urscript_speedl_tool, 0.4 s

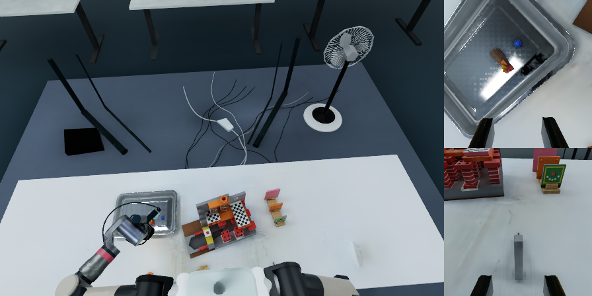R 260 1364 180, -20 41 89, 98 0 21, 47. L -390 1257 414, -3 94 35, 76 25 -61, 46. Camera 1426, -1 82 57, 100 2 0

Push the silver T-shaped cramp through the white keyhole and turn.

speedl(in_tool([-0.002, 0.000, 0.000, 0.00, 0.00, 0.00]), a=5) # right
rq_move(5) # right
speedl(in_tool([0.000, 0.000, 0.000, 0.00, 0.00, 0.00]), a=5) # left
rq_move(10) # left
